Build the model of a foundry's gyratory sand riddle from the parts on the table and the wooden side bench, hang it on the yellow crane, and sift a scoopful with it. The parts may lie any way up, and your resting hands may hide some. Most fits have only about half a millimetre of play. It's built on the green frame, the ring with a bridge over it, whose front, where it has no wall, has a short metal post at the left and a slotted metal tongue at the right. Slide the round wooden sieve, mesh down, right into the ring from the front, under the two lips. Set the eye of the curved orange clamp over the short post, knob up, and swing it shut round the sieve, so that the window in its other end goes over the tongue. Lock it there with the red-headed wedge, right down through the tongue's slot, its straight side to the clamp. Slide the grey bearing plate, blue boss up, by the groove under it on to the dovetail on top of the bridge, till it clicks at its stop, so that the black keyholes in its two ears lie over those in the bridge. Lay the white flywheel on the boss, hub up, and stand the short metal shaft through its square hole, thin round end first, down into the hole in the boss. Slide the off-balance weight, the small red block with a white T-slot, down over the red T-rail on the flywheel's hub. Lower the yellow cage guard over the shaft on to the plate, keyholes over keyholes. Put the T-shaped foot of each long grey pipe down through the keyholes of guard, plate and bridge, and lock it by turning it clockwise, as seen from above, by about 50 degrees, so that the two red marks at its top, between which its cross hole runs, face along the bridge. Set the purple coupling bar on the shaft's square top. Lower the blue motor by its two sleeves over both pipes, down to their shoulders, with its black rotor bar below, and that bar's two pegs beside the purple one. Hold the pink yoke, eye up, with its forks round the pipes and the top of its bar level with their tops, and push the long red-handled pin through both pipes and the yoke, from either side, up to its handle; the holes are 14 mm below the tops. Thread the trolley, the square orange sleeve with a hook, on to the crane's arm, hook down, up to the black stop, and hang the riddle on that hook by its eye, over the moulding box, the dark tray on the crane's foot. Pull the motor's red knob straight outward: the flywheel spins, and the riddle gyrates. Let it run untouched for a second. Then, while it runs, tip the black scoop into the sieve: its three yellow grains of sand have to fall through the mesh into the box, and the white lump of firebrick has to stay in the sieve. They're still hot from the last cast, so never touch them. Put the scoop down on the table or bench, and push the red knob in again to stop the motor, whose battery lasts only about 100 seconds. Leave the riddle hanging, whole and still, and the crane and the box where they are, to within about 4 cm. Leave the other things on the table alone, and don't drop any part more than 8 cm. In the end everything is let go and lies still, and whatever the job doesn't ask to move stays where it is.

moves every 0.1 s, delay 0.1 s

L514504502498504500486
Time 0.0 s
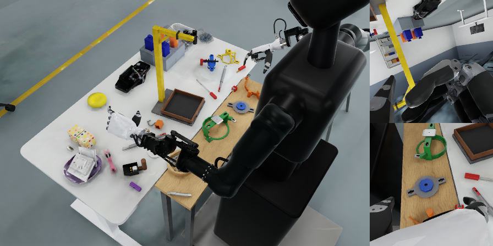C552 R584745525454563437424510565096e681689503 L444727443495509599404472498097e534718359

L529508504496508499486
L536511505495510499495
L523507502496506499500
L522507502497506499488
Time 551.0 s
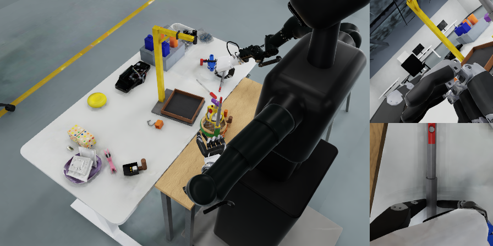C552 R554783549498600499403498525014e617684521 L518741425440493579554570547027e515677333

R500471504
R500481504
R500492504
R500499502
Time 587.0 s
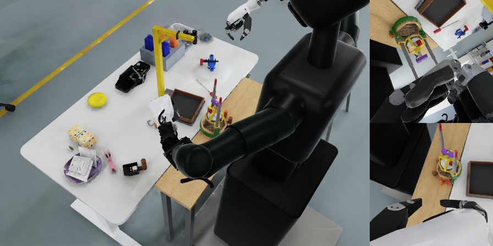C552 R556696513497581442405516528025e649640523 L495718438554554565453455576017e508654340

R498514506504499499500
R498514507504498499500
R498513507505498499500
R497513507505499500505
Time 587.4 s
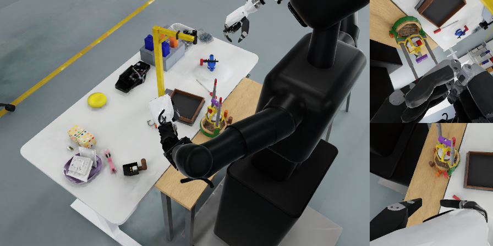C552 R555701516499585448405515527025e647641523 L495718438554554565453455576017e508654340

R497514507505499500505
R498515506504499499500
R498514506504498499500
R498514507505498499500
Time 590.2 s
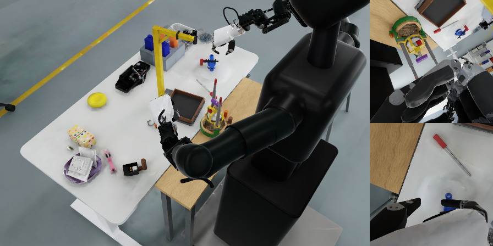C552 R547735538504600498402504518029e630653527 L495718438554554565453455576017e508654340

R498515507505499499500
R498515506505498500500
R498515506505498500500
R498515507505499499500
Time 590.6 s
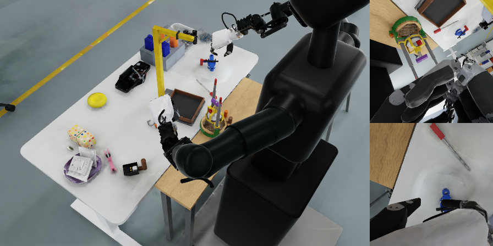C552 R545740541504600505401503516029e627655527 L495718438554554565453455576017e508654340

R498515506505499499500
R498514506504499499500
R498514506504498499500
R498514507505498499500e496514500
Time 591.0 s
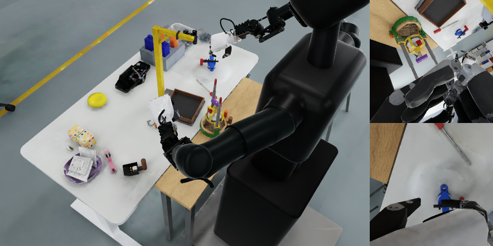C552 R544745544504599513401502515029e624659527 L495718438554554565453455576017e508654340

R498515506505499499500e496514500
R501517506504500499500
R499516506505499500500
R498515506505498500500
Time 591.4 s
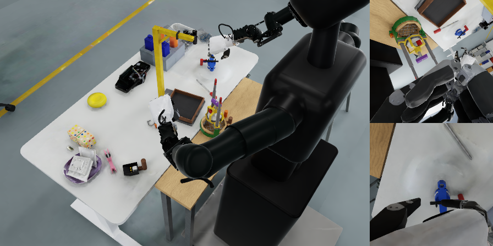C552 R543750548504598520401501513029e622663526 L495718438554554565453455576017e508654340

R498515505504498499500
R498514506505499499500
R498515506505499499500
R498515505504498499500
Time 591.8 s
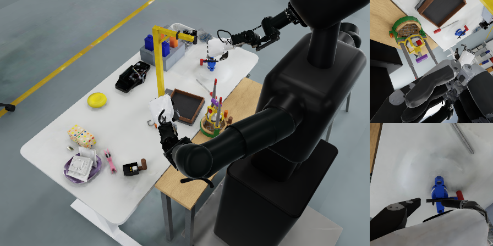C552 R542755551504596528401501512029e619667526 L495718438554554565453455576017e508654340

R498515506505498500500
R498515506505499500500
R499515505504499499500
R498513504504499499500
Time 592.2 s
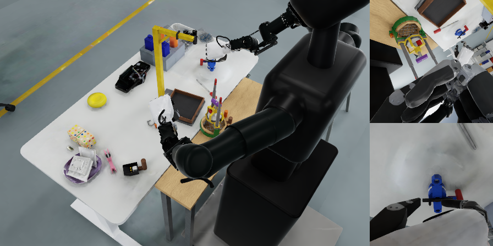C552 R541760554503594535400500510029e616672524 L495718438554554565453455576017e508654340

R499510503503499499500
R499510502503499500500
R499509503503499500500
R500510503502499499500
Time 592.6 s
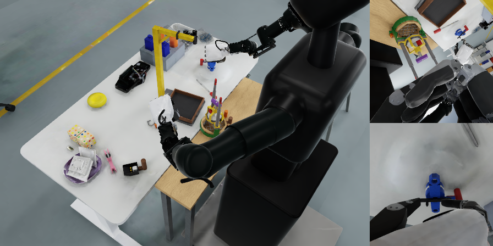C552 R540763556503592540400500508029e614675523 L495718438554554565453455576018e508654340

R499509503502499499500
R500509502503499499500
R500508501
R500508501502499500500
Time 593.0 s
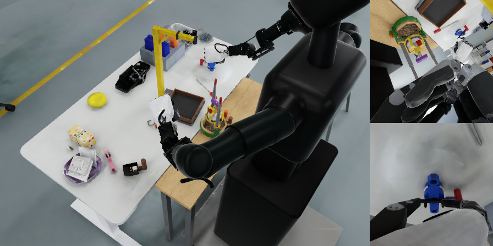C552 R540766558503590543400500507029e612678521 L495718438554554565453455576018e508654340

R500507502
R500507501
R500506501501500500500
R500506501502499500500
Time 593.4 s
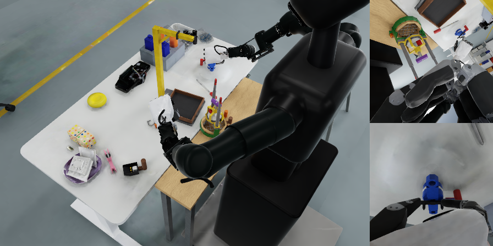C552 R539768559503589545400500507029e611680520 L495718438554554565453455576018e508654340

R500506501
R500506501502500499500
R500506501
R500506500501499499500
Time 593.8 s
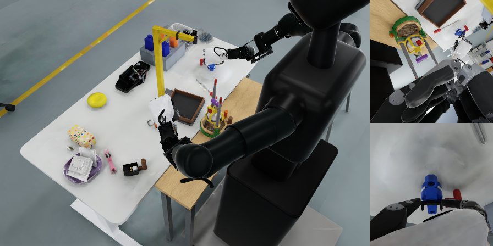C552 R539769560502588548400500506029e610682519 L495718438554554565453455576018e508654340

R500506501501499500500
R500506501502499500500
R501506501
R500504500
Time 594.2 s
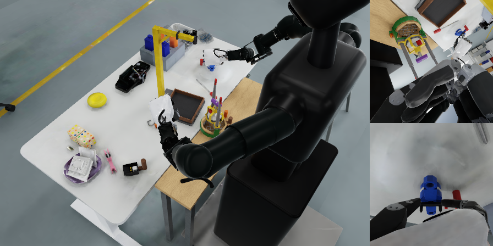C552 R538771561502587550400499505029e610684518 L495718438554554565453455576018e508654340

R501503499
R501502499
R501502499
R501502499
R501502499
hold
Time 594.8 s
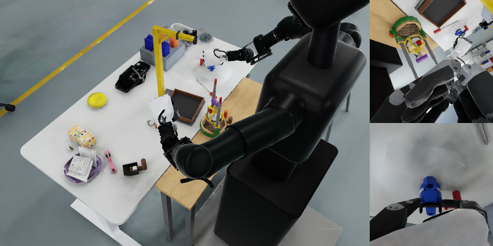C552 R538771561502587550400500505029e609685518 L495718438554554565453455576018e508654340

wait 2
R501505502
R501509505
R502511506
R501512506
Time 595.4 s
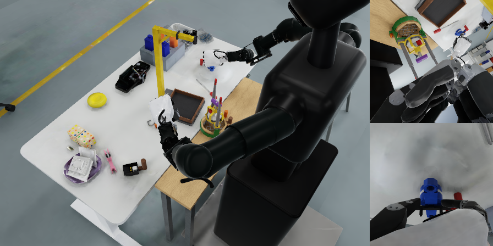C552 R539773562502587550400500505029e609687517 L495718438554554565453455576018e508654340

R501512505
R500511504
R500507502
R500503500500500500467
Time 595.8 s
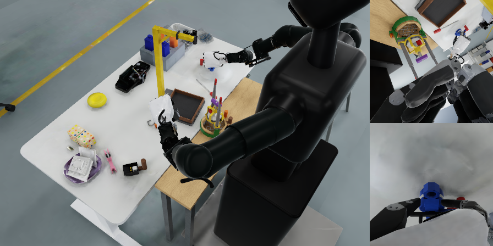C552 R539777565502587550400500504029e608692514 L495718438554554565453455576018e508654340

R499501499500500500467
R499500500500500500483
R500500500500500500483
R500500500500501500483
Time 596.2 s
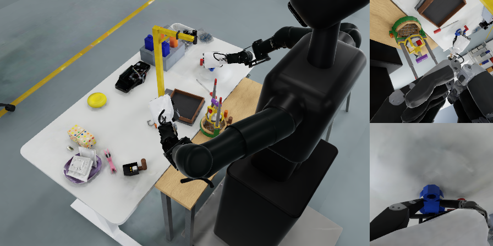C552 R539778565502587550400500504020e608692513 L495718438554554565453455576018e508654340

R500491500
R500481500
R499472503
R499469506
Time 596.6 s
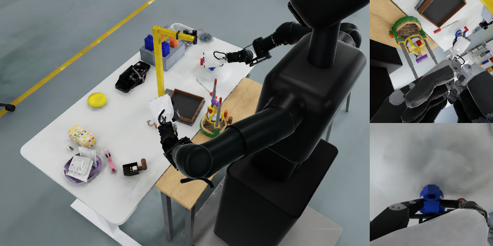C552 R539775563503587549400501505020e609688516 L495718438554554565453455576018e508654340

R499479505
R499490505
R500497502
R499498502
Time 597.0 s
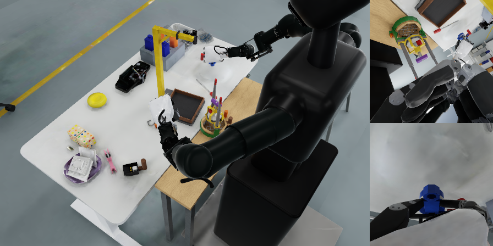C552 R539769564503587550400500505020e610682519 L495718438554554565453455576018e508654340

R499498502
R499498502
hold
hold
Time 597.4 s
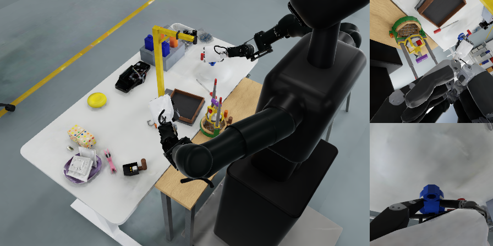C552 R539768564503587550400500505020e611681520 L495718438554554565453455576018e508654340

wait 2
R500484486494504501490
R501468472488509503490
R498456469487510505490
R500456471487510504490
R500457469487510504490
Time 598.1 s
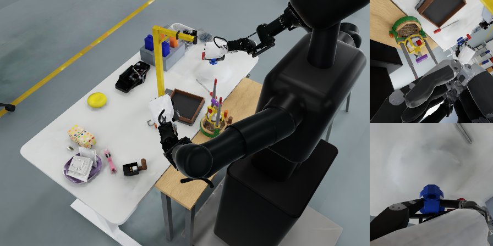C552 R539757553505594535402499517021e615671524 L495718438554554565453455576018e508654340

R500457469487510504490
R500458469487510504490e518485505
R500458469487510504490e517489504
R504463469486510503490
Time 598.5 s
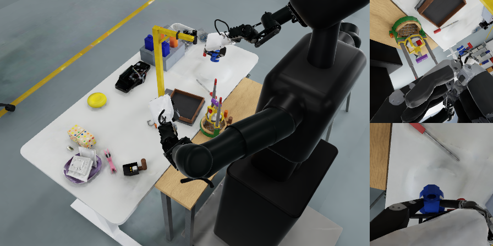C552 R539739539503599515406498533021e620662526 L495718438554554565453455576018e508654340

R502462468487510504490
R500459468487510504490
R500460467487510504490
R496454469489509506490e490427478
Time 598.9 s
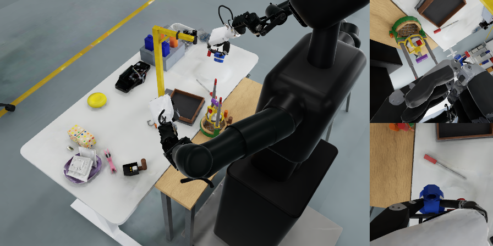C552 R542727525502600492413505548021e623654525 L495718438554554565453455576018e508654340

R486440469491508509490
R490447465489508507490
R495453466488509505490
R496454466488509505490
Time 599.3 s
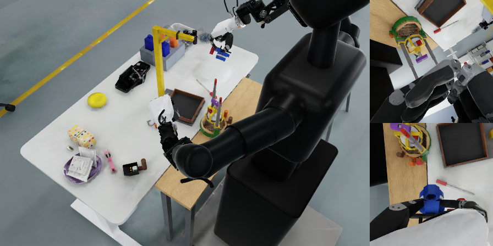C552 R541709512492596473421510560021e621631517 L495718438554554565453455576018e508654340

R496454466489509506490
R496455466489509506490
R496455466488509505490
R497472481494504504490
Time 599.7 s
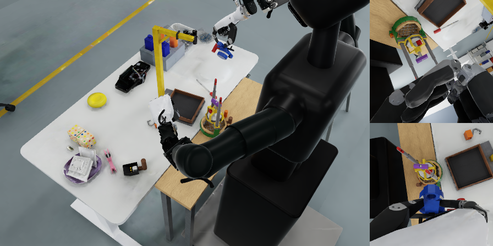C552 R540692497481588457430519569021e624618508 L495718438554554565453455576018e508654340

R497488495
hold
hold
hold
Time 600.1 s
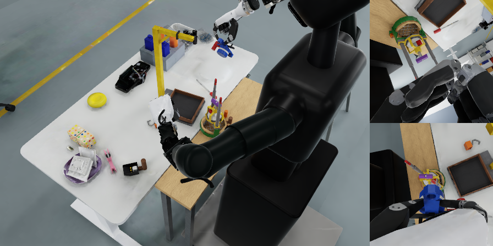C552 R539687495478587455431518570021e626615504 L495718438554554565453455576018e508654339

L502494501499497492500
L504488502499495484500
L505484503499495483507
L506485503499495483507
L505485503499495482508
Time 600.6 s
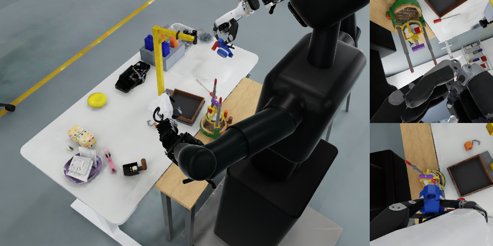C552 R539687494478587455431518570021e626615504 L496714439560543568439469573020e510652337

L505486503499495482506
L505486504498495483507
L506486504498495483506
L506486504499495483507
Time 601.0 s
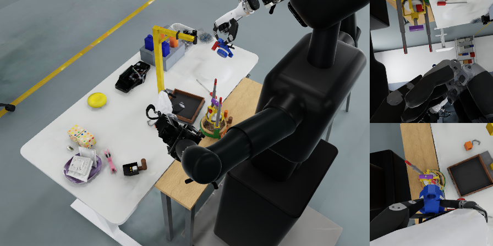C552 R539687494478587455431518570021e626615504 L498708440564528572428489568027e512650335

L507487504499495482506
L507488505498495482507
L507488506498495483506
L508488506498495483507
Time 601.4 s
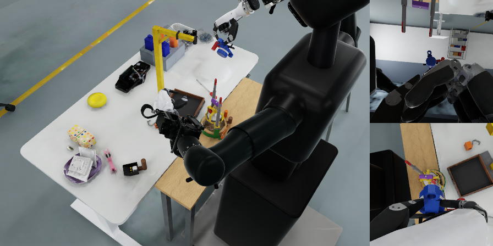C552 R539687494478587455431518569021e626615504 L500704442562512577422511561032e513649334

L509489506498495483506
L509490507499495483507
L509491507499495482506
L511492508498496482507
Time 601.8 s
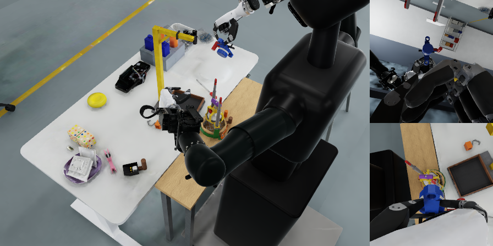C552 R539687494478587455431518569021e626615504 L503699444556498582423533554037e513648334

L512492509498496483506
L512492509498496483507
L512493510498495482506e496505504
L512494511498495482508e495506505
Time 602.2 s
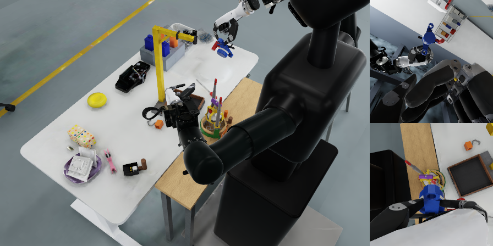C552 R539687494478587455431518569021e626615504 L507696448548486587431555547043e512648335

L514498510498495482506
L514498511498495483507
L515498512498496482506
L515497513499496482508
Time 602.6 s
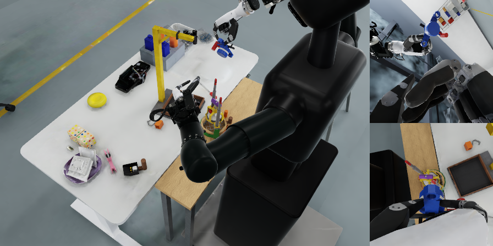C552 R539687494478587455431518569021e626615504 L511695452535477591444573540048e510650338

L515498513498495483506
L516499514498495483505
L517499515499496482500
L517500515498496482500
